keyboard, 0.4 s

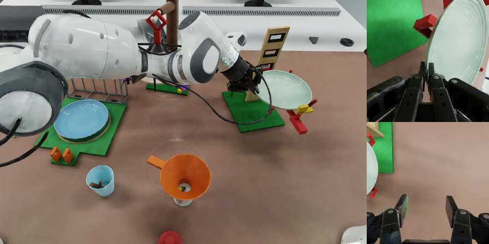R 594 386 622, -6 99 16, 97 2 24, 50. L 264 540 608, 69 72 7, 73 -69 0, 3. Camera 728, 2 76 65, 100 -3 0

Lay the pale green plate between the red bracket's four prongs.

R> x1 L> d1 r1 s1 x1
